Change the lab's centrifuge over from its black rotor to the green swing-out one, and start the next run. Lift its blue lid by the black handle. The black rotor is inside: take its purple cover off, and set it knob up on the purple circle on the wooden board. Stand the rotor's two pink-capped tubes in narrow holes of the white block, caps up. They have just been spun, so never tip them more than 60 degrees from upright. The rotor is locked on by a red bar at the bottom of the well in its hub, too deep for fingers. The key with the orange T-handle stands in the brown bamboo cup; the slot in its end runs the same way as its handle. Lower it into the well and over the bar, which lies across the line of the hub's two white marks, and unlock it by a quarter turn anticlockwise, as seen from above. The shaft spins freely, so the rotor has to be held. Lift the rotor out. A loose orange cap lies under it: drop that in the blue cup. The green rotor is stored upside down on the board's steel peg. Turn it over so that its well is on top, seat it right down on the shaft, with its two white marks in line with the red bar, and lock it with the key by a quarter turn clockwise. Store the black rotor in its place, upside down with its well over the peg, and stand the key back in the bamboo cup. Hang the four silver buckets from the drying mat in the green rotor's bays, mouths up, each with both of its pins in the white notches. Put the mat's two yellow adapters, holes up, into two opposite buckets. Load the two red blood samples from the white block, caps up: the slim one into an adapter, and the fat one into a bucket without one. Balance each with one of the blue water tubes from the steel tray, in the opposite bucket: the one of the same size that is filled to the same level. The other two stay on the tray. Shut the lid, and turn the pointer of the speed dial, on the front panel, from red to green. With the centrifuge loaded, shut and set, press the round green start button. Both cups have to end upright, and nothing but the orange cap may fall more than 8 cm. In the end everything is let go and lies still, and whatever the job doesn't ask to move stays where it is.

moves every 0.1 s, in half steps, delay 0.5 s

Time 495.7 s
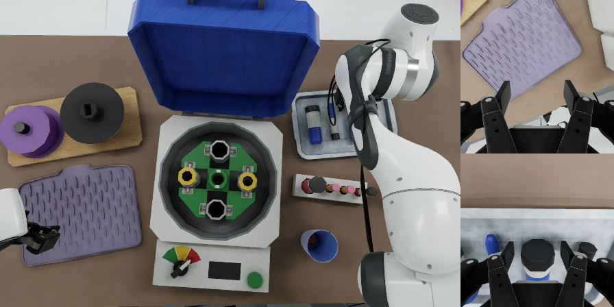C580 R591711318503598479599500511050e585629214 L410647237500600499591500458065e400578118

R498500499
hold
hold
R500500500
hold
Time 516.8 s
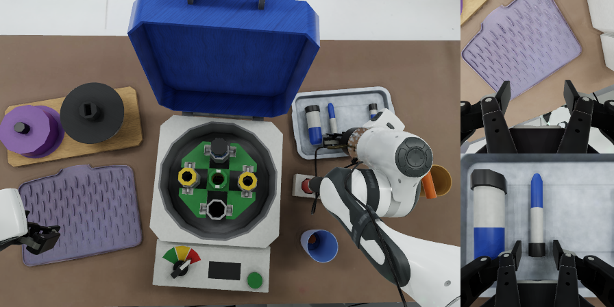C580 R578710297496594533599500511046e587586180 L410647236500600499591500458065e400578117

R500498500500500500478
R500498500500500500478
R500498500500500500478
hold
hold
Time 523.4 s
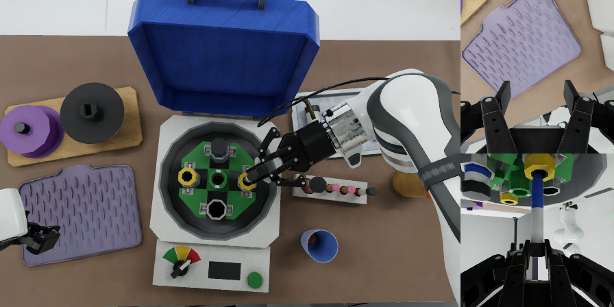C580 R511652261418536455548500412022e589587182 L410647236500600499591500458065e400578117

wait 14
R501506498
R501512498
R501516498
R501522498
R501528498
R501530498
R500536500
R500540500
R499540502
R499544504
R498544506
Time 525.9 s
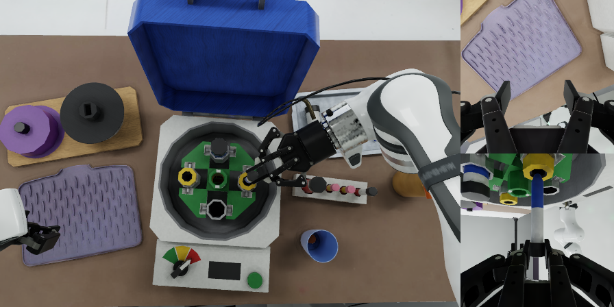C580 R511653260418535455547499412022e589587182 L410647236500600499591500458065e400578117

R498544506
R498546506506498502490
R499546504506498502490
R499546504506498502490
R499546504506500502490
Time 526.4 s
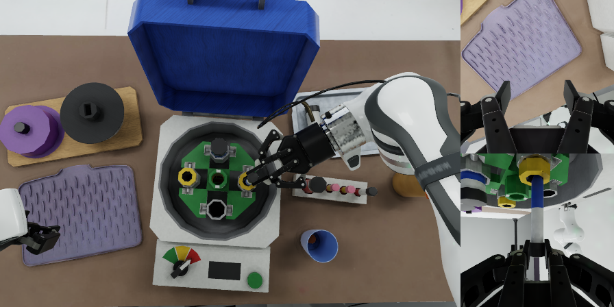C580 R512655260418535455547497412022e588588182 L410647236500600499591500458065e400578117

R499546504508500502490
R499544504508498502490
R497544503506498502490
R497546503506498502490
R499546504506498502490
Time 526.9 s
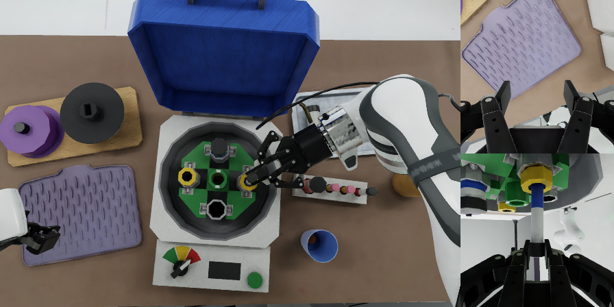C580 R511658260418535455547497412022e588588183 L410647236500600499591500458065e400578117

R499548504506498502490
R499548504505500503490
R499546504505500503490
R499544504505500503490
R499544504505500503490
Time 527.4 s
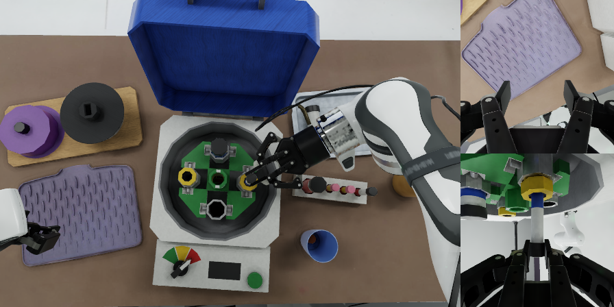C580 R511661260418536455547497412022e587589184 L410647236500600499591500458065e400578117

R498542506505500503490
R498544506505500503490
R498544506505500503490
R498544506505500503490
R498544506505500503490
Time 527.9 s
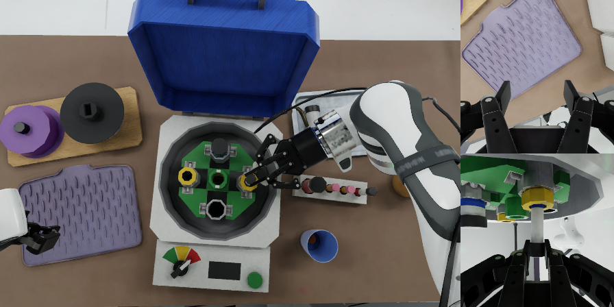C580 R511665260418536455547497412022e587590185 L410647236500600499591500458065e400578117

R498546506505500503490
R498544506505500503490
R498538506505500503490
R498532506505500503490
R498528506505500503490
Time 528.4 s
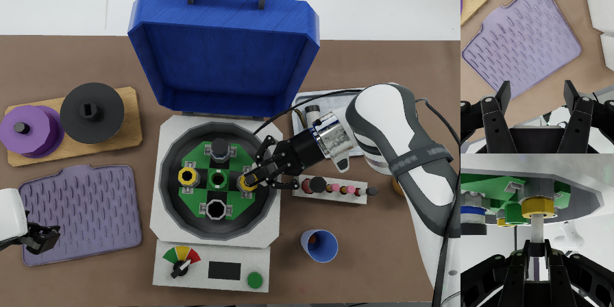C580 R511668260418536455547497412022e586591186 L410647236500600499591500458065e400578117

R498524506505500503490
R498522506
R499516504
R499508504
hold
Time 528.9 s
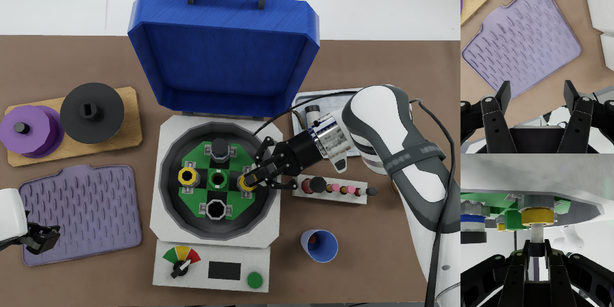C580 R511671260419536455548497412022e586592187 L410647236500600499591500458065e400578117

hold
hold
hold
R500500500500500500522
R500500500500500500522
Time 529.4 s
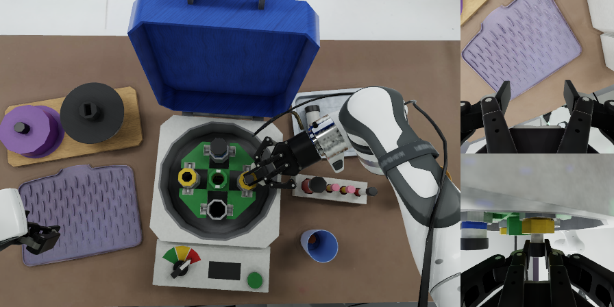C580 R511674261418536456548500412022e585593188 L410647236500600499591500458065e400578117

R500500500500500500522
R501500498500500500514
hold
hold
hold
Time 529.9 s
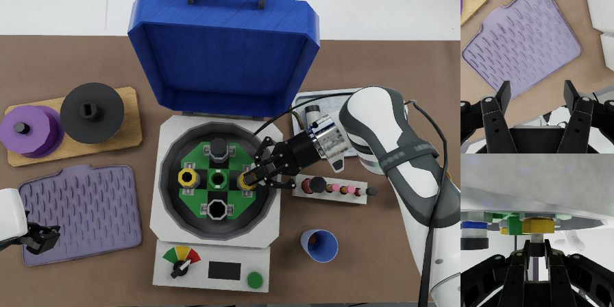C580 R511674261418536456547500412036e585593188 L410647236500600499591500458065e400578117

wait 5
R506490502
R509482504
R522466510503500495500
R532452513506498491500
R546440514515496481521
R558434509520494472521
R565440505526494463520
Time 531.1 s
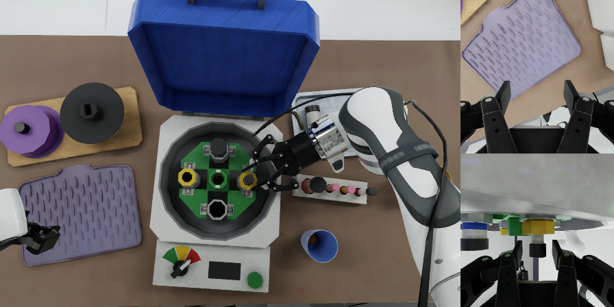C580 R511674261418536456547500412044e586592187 L410647236500600499591500458065e400578117

R568450501528496458508
R569466496531496454500
R569478491531496452500
R570490485531496452500
R572498480529496454500
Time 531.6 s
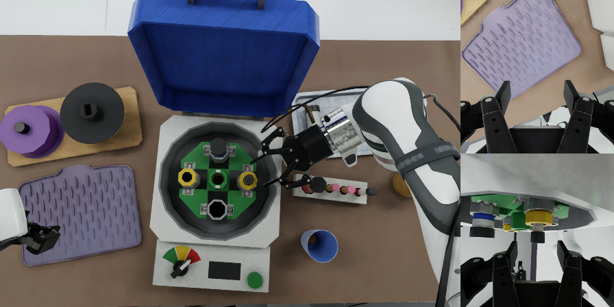C580 R520667264423549459550505414064e588589183 L410647236500600499591500458065e400578117

R575504476529496454500
R575508474529496454500
R575512474529496454500
R573514474530496456500
R569518473530496456500
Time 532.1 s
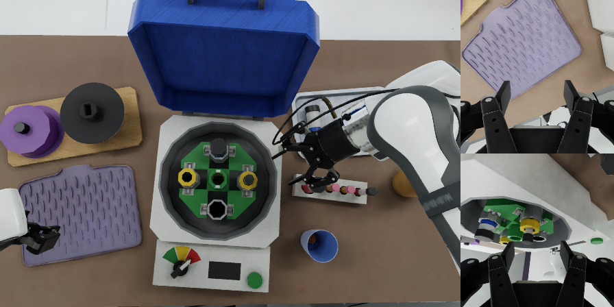C580 R533665265442575468557509418064e592582173 L410647236500600499591500458065e400578117

R567524472530496456500
R559528472528496458500
R548528473524496463500
R537522477520498470500
R529518483517500475500
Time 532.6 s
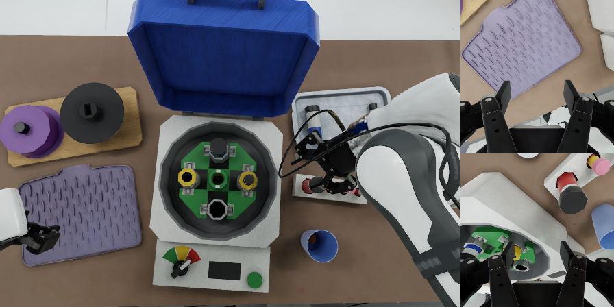C580 R546670263468593481565507424064e595578164 L410647236500600499591500458065e400578117

R524514488515502481500
R521510491512502485500
R517506490512504487500
R517504492512504487500
R515502491512504487500
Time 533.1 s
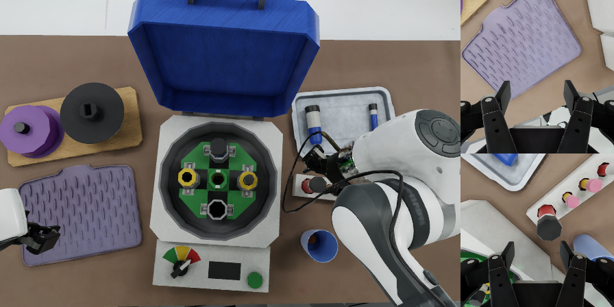C580 R553677261489599492570502429064e598576158 L410647236500600499591500458065e400578117

R515502491511504488500
R511496490509504490500
R510492492508504494500
R508486494507506496500
R507484496507506496500
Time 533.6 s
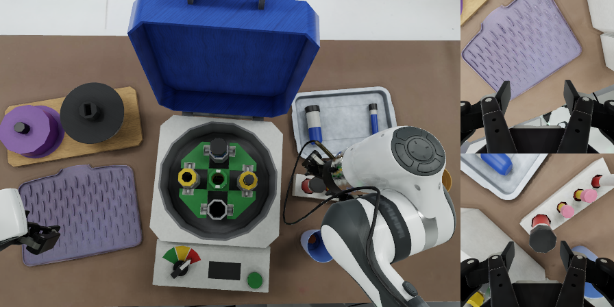C580 R555682260496600496572500430064e598576157 L410647236500600499591500458065e400578117

R507482496507506496500
R507482496507506496500
R504484493505506497500
R504490493
R503496497
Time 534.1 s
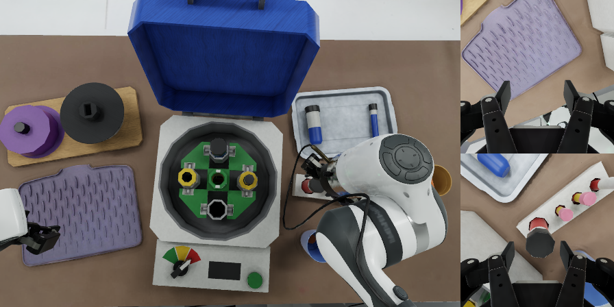C580 R556683260499600497572499431064e598576156 L410647236500600499591500458065e400578117

R504500501
R503504505
R501504504
R499504504
R499504504
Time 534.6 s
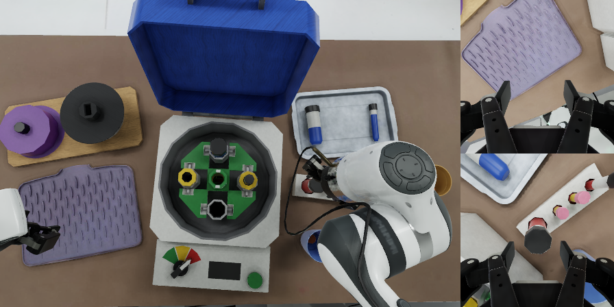C580 R556680259500600500570500429064e600575154 L410647236500600499591500458065e400578117

R499504504
R498504506
R498504506
R498504506
R499504504
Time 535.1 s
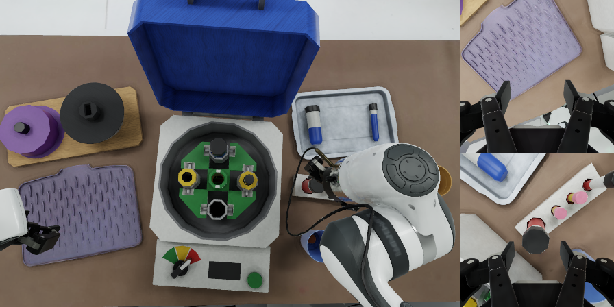C580 R557681259500600500570500429064e600575154 L410647236500600499591500458065e400578117

R499504504
R499502504
R499502504
R499500504
R499500504
R499498504
R499496504
R499496504
R499498504
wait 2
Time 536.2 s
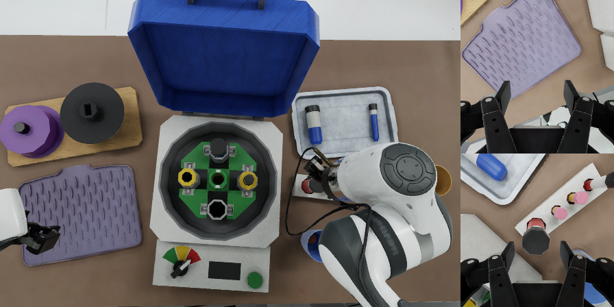C580 R557681259501600500570500429064e600575154 L410647236500600499591500458065e400578117

hold
hold
hold
R501508498
R501516498
R501518498
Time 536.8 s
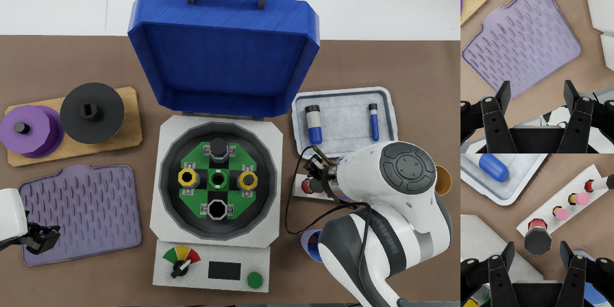C580 R556681259501600500570500429064e599575155 L410647236500600499591500458065e400578117

R501522498
R500522500
R500524500
R499524498
R499526496
R500526494
R498520493
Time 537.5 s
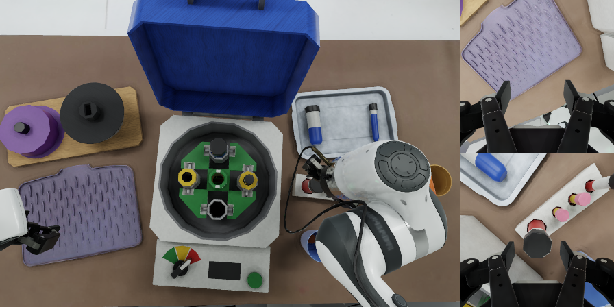C580 R557683260502600499570498429064e599576156 L410647236500600499591500458065e400578117

R498514491
R498508491
R498506491
R498506491
R498506491
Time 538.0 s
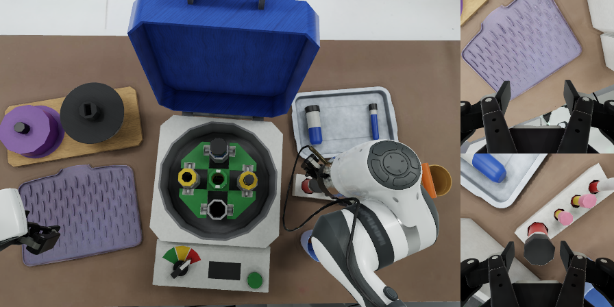C580 R557687260503600499570498429064e597576157 L410647236500600499591500458065e400578117

R498506491
R498502491
R498498493501500504460
R498494493501500504460
R498492493499500504460
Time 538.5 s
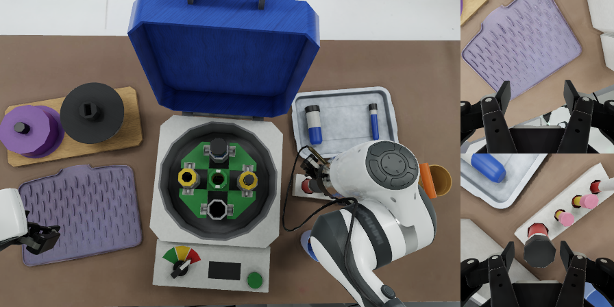C580 R557688260502600500570498429064e597576158 L410647236500600499591500458065e400578117

R500492494499498504460
R500492494499498502460
R499492496499498502460
R499492496500500500460
R499494498
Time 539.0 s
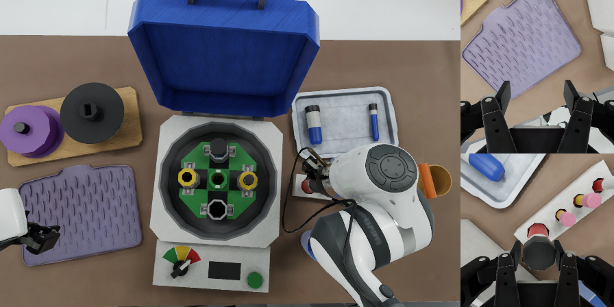C580 R557689260501600500570499428041e597576157 L410647236500600499591500458065e400578117

hold
hold
hold
hold
hold
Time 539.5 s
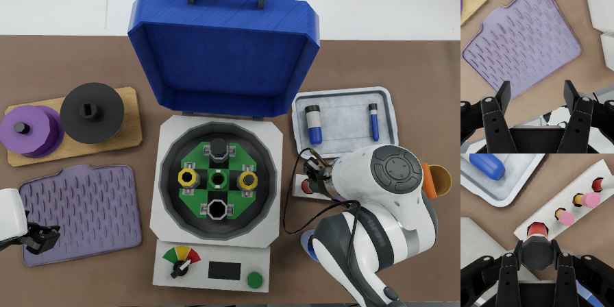C580 R557688260500600500570500429041e598576157 L410647236500600499591500458064e400578117

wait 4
R499496502
R499490502
R499474502
R501458502
R501432504
R501414504
R495392505
R488380505
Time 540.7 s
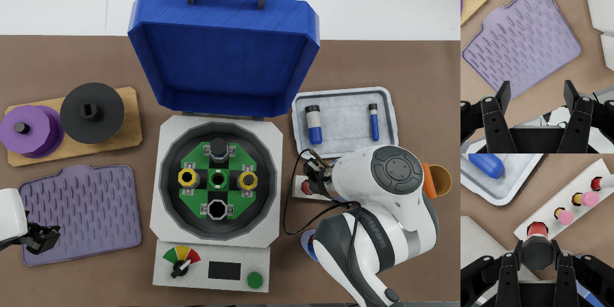C580 R557687259500600499571499429041e599576156 L410647236500600499591500458064e400578117

R472378503
R458380501505502497490
R441398497505502495490
R431416496503504495490
R424436497503504495490
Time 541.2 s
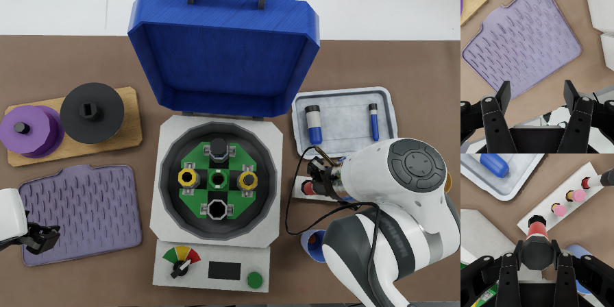C580 R555673258499600498571500430041e601575153 L410647236500600499591500458064e400578117

R422452498503504495490
R419464501503504495490
R417474503502504494490
R412482506501504496490
R409488509501504496490
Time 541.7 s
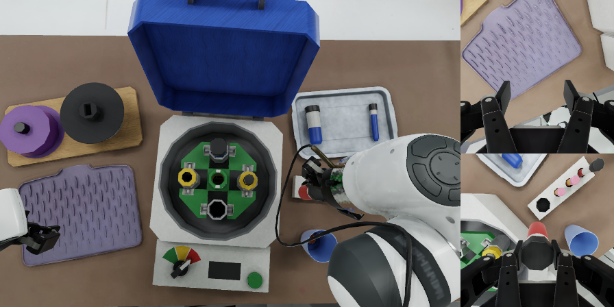C580 R544653253498600499571501430041e602575149 L410647236500600499591500458064e400578117

R404494510501504496490
R400496509499506496490
R397502508499506498490
R395506507
R395514507
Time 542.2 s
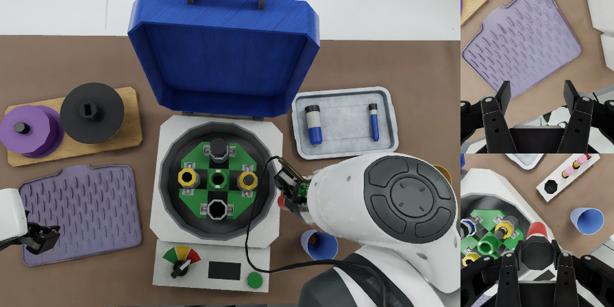C580 R528645248499600500572501431041e598575150 L410647236500600499591500458064e400578117

R395520506
R399530507
R407538509
R428536514
R440542517
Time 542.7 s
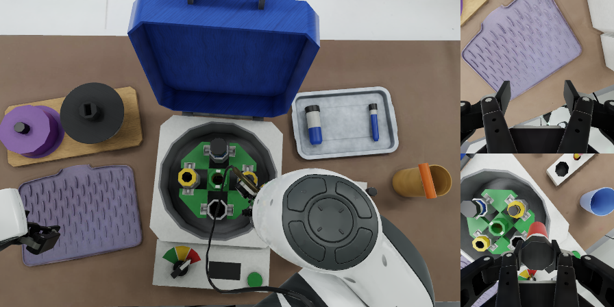C580 R513643244499600500572501430041e592576153 L410647236500600499591500458064e400578117

R449542522
R453542523
R461534523
R467534522
R471534523
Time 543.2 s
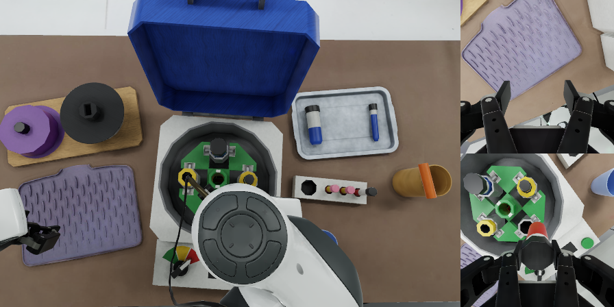C580 R500648241501600499572499430041e586578157 L410647236500600499591500458064e400578117

R472536521
R474536522
R476538521
R478540519
R481540518
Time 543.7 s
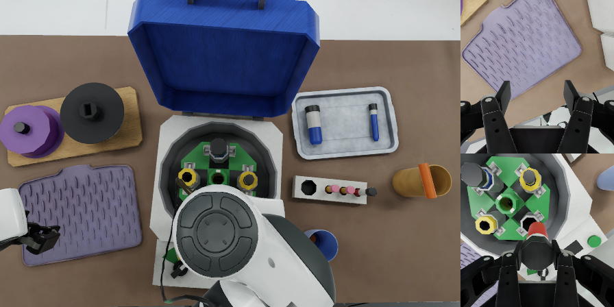C580 R497652241501600499572499430041e583579158 L410647236500600499591500458064e400578117

R483536516
R483530516
R483526516
R483524516
R483522516
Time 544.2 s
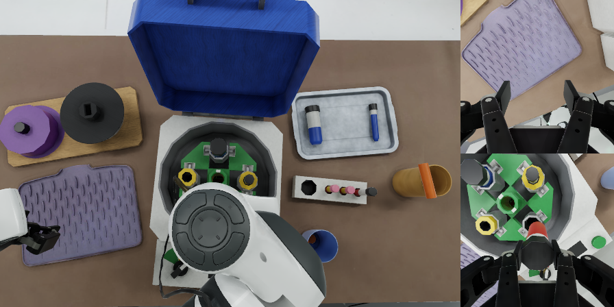C580 R496654241501600499572499430041e582579159 L410647236500600499591500458064e400578117

R483522516
R488522515
R491516510
R496508507
R501498504
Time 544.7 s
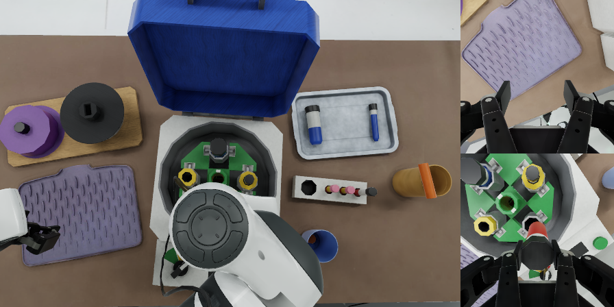C580 R495656241501600499571499430041e581580160 L410647236500600499591500458064e400578117

R501492502
R501492502
R501492502
R502492501
R502494501
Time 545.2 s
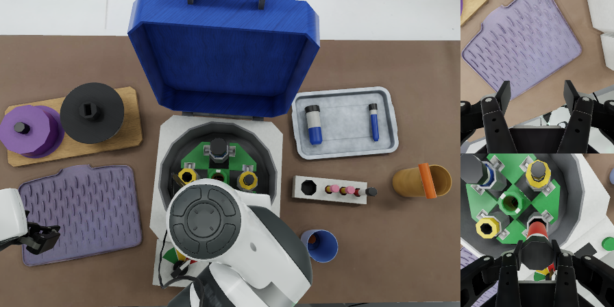C580 R493659243500600500570500429041e580580161 L410647236500600499591500458064e400578117

R502496499
R503498497
R503498497
R503498497
R503498497
R503498497
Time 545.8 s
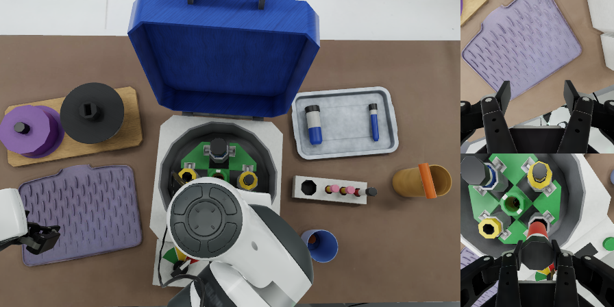C580 R493659244500600500570500428041e580580161 L410647236500600499591500458064e400578117

R503498497
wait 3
R503506497
R505510497
R505514495
R505520495
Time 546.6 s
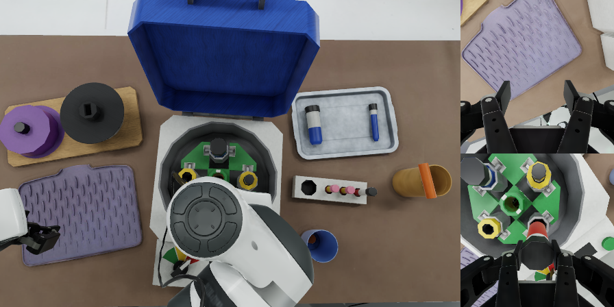C580 R494659243500600500570500428041e580580161 L410647236500600499591500458064e400578117

R505526495
R503526497
R500528500
R499530502
R498528501
R498530501
R497532503
R497530503
R497532503
